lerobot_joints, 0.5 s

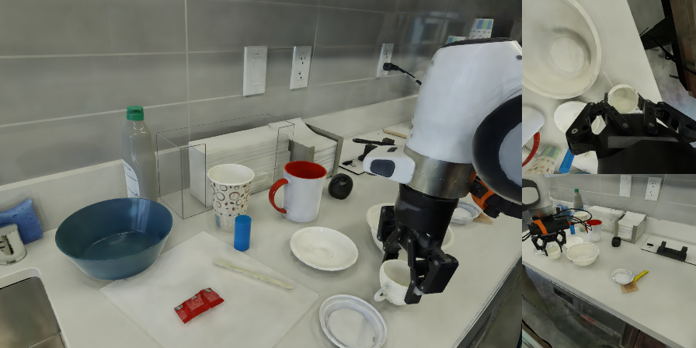R joints 15 -8 -6 -162 -2 154 -50, 362 58 36, 0 1 -100, -88 48 1, 63. Camera 221 490 396, 66 -61 -44, -65 -76 6
{"j1.pos": 14.7, "j2.pos": -7.9, "j3.pos": -6.4, "j4.pos": -162.0, "j5.pos": -1.7, "j6.pos": 154.2, "j7.pos": -50.4, "grip.pos": 71}

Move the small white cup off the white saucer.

{"j1.pos": 14.6, "j2.pos": -6.7, "j3.pos": -6.4, "j4.pos": -160.7, "j5.pos": -3.0, "j6.pos": 154.2, "j7.pos": -48.3, "grip.pos": 26}
